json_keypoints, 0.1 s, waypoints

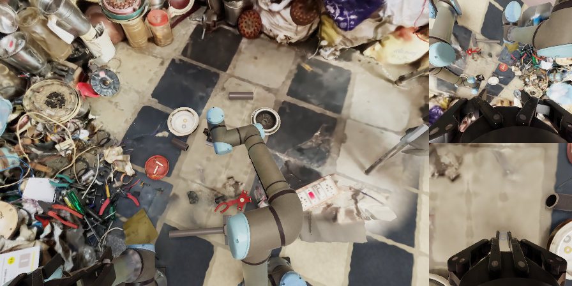R 694 -55 56, 0 0 -100, 42 91 0, 21. L 258 225 724, 47 2 -88, -3 100 1, 87. Camera 320 -19 1151, 31 -3 -95, -7 -100 0
{"right": {"points": [693.3, -54.7, 175.8, 684.9, -73.4, 55.7, 702.2, -35.7, 55.8]}, "left": {"points": [201.1, 222.9, 830.2, 256.3, 278.8, 724.9, 259.1, 171.8, 724.0]}}

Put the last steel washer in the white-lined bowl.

{"right": {"points": [704.1, -39.9, 200.9, 695.8, -58.1, 80.9, 712.8, -21.4, 81.0]}}
